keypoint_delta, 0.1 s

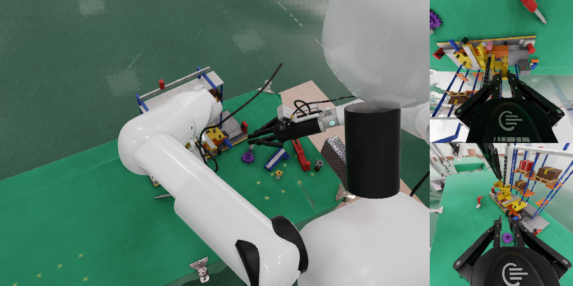R 121 1045 746, -90 44 2, 0 -3 100, 19. L -125 1027 727, -22 90 39, -88 0 -48, 16. Camera 1196, 0 82 57, 100 0 0

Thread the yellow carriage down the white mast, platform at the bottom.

R500500500500501495500500504 L502507501515500509487499493
